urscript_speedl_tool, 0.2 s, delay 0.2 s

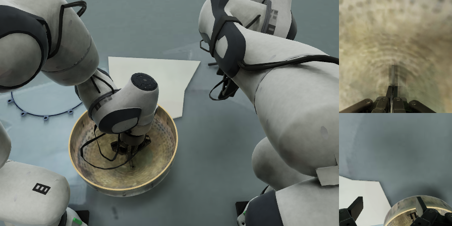R 155 657 555, -18 98 1, -4 0 -100, 86. L -127 899 455, -19 98 -8, 91 21 35, 5. Camera 923, 1 82 57, 100 -1 0

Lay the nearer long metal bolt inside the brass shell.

speedl(in_tool([0.000, 0.000, 0.000, 0.00, 0.00, 0.00]), a=5) # right
rq_move(4) # right
speedl(in_tool([0.000, 0.000, 0.000, 0.00, 0.00, 0.00]), a=5) # left
rq_move(255) # left
